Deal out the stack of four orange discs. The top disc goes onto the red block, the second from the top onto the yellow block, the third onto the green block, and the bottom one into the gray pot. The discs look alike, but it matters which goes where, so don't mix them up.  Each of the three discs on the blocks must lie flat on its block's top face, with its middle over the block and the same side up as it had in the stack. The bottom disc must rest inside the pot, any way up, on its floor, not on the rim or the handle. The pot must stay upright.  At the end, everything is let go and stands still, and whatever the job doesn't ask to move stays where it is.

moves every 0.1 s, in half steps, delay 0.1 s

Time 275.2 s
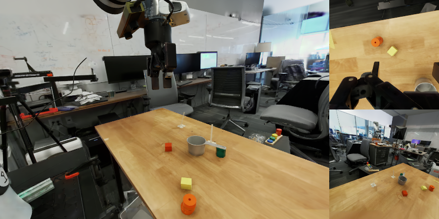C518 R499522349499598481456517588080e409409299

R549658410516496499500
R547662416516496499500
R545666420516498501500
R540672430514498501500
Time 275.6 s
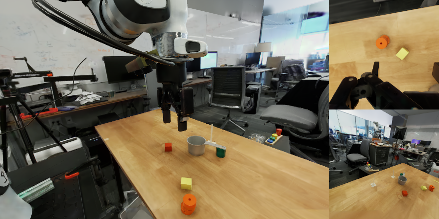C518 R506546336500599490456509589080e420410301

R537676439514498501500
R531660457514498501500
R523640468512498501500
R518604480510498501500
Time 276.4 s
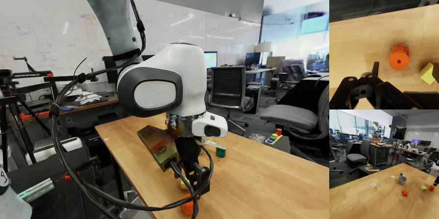C518 R511582325499600500456500590080e451421308

R510508505
R510502503
R508500501
R508498501
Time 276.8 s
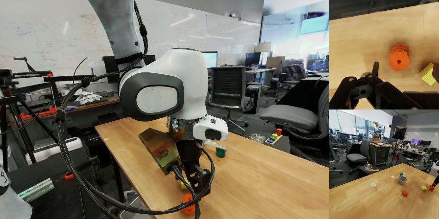C518 R512584325499600500456500590080e453422309

R506500501
R504500500
hold
hold
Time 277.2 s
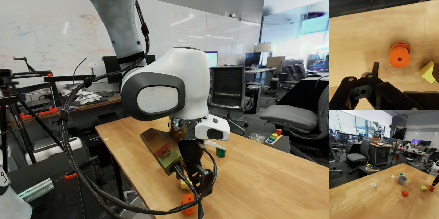C518 R512583325499600501455499589080e453423309

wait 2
R502516498
R504530496
R503540494
R504546496
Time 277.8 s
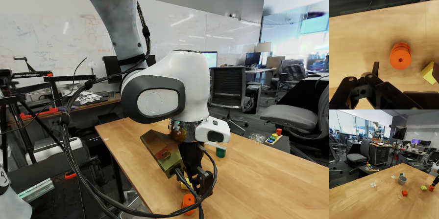C518 R513585325499600501455499589080e455424309

R504538498
R504530500
R504518500
R504508500
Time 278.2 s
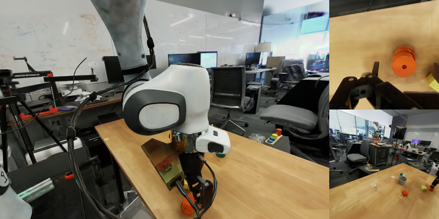C518 R513591325499600501455499590080e459427310

hold
hold
hold
hold
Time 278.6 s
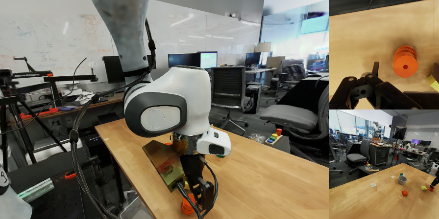C518 R513591325499600501455499590080e460428310

hold
R498500498498500500460
R500500496498500500460
R500500496498500500460
R500500496498500500460
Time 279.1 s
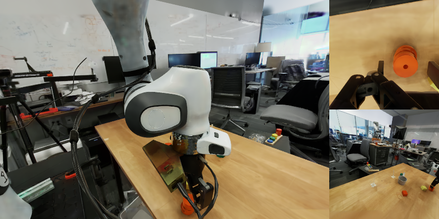C518 R513591325499600501455499590063e460428310

R500500496498500500460
R500500496498500500460
R498500498500500500460
R498500500500500500465
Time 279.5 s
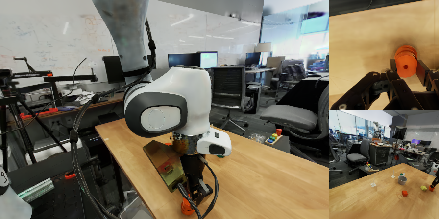C518 R513591324499600501456499590036e460428310

R498480500500500500465
R498460500500500500465
R492430527
R486404553
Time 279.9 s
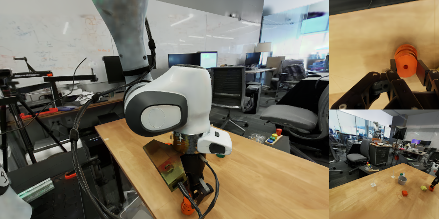C518 R514590325500600501455499589036e459427310

R472404601
R461414638
R453436658
R452454667
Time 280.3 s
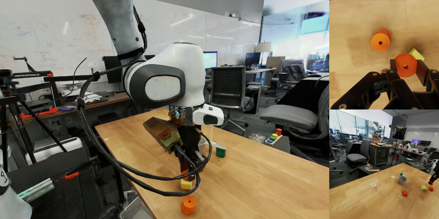C518 R513579339500600501455499589036e450422313

R458468666
R466476665
R472484665
R474492667
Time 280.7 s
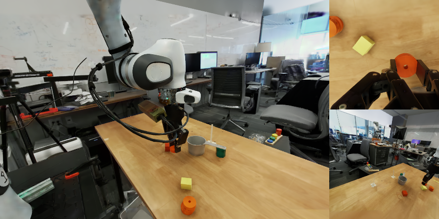C518 R506574365501600502454499589036e444421320

R477502658
R479510650
R486514620
R492516595
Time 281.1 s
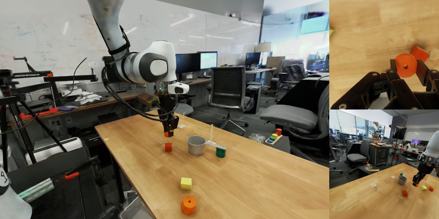C518 R501572389501600502454498589035e444423328

R497518562
R500518544
R500514526
R499508514
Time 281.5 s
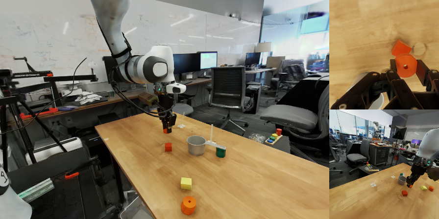C518 R500574399500600502454499589035e445427334

R499504508
R497500506
R496500504
R496500504
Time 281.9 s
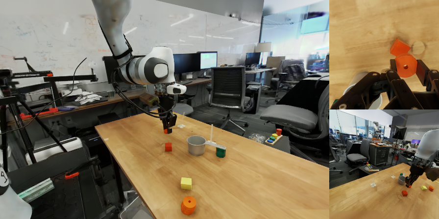C518 R501575400500600502455499589035e446428335

R496500504
hold
hold
hold
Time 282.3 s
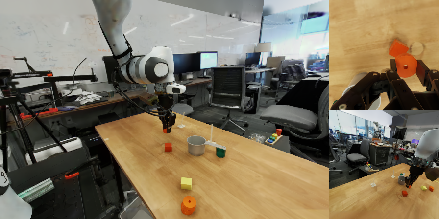C518 R500575400500600501455499589035e446428335

hold
hold
hold
hold
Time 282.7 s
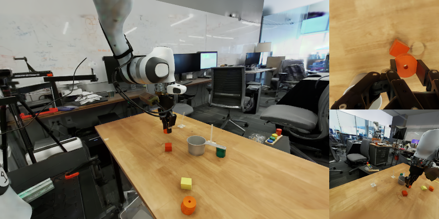C518 R500575400499600501456499590035e447428335

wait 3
R502524500
R502548502
R502572502
R506586505
R509578507
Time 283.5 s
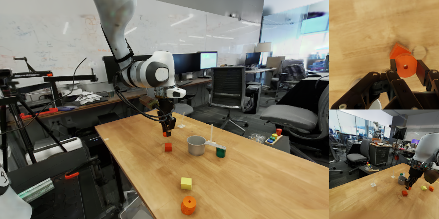C518 R499580400498600500455499589035e448431337

R511566507
R514544505
R514530505
R514516503
